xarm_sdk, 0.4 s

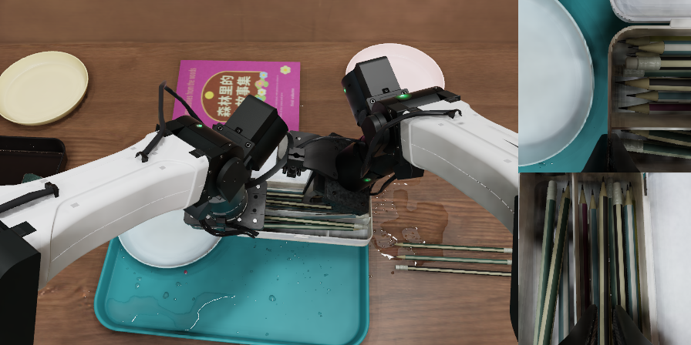R 342 -52 103, 5 51 -86, 100 -9 1, 12. L 312 61 91, 23 1 -97, -6 -100 -2, 2. Camera 1 -14 729, 52 5 -85, 4 -100 -4
right.set_servo_cartesian([342.2, -52.2, 102.6, 179.4, -30.5, 85.2])
right.set_gripper_position(107)
left.set_servo_cartesian([312.2, 61.2, 91.5, -178.5, -13.3, -3.6])
left.set_gripper_position(19)

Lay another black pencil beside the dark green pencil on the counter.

right.set_servo_cartesian([342.3, -52.4, 91.8, 180.8, -30.2, 84.5])
right.set_gripper_position(100)
left.set_servo_cartesian([312.2, 61.3, 91.5, -178.4, -13.3, -3.6])
left.set_gripper_position(0)
